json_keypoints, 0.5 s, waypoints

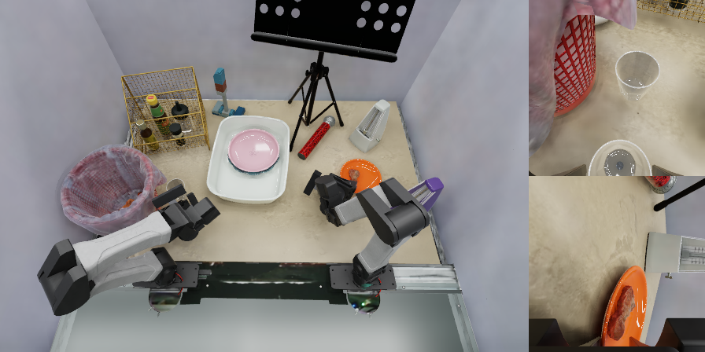R 311 -316 25, 78 -41 -48, 37 -30 88, 31. L 160 256 61, 59 39 -71, 55 -83 0, 74. Camera -169 -5 954, 49 1 -87, 1 -100 0
{"right": {"points": [217.5, -266.2, 82.2, 301.3, -307.8, 2.8, 320.4, -323.3, 47.5]}, "left": {"points": [89.2, 208.9, 145.6, 185.5, 217.2, 60.6, 133.6, 295.1, 60.9]}}

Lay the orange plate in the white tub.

{"right": {"points": [218.5, -266.0, 83.2, 307.6, -311.9, 16.4, 315.2, -318.0, 33.8]}, "left": {"points": [89.2, 208.7, 145.5, 185.7, 217.2, 60.6, 133.5, 295.2, 60.9]}}
